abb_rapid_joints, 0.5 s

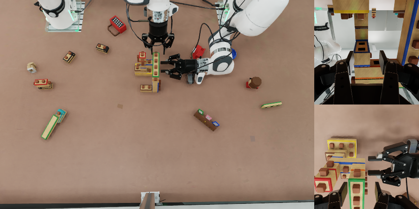R joints 54 18 9 -107 -24 131 -102, 345 41 207, 27 1 -96, 1 100 1, 52. L joints -7 39 -19 -134 -111 103 -4, 362 66 98, 1 -100 1, 100 1 0, 46. Camera 885 16 1050, -32 2 -95, 1 100 2
T_ROB_R: MoveAbsJ [54.3,18.2,9.3,-107.2,-24.3,131.1,-101.7], vmax, fine, tool0;
T_ROB_R: g_MoveTo 52.3;
T_ROB_L: MoveAbsJ [-7.0,39.4,-18.7,-133.5,-111.3,103.3,-3.6], vmax, fine, tool0;
T_ROB_L: g_MoveTo 46.0;

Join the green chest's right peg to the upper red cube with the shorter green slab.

T_ROB_R: MoveAbsJ [54.2,17.1,9.6,-107.1,-23.7,128.9,-102.0], vmax, fine, tool0;
T_ROB_R: g_MoveTo 51.6;
T_ROB_L: MoveAbsJ [-6.4,36.9,-17.9,-136.1,-109.6,102.7,-4.3], vmax, fine, tool0;
T_ROB_L: g_MoveTo 45.5;
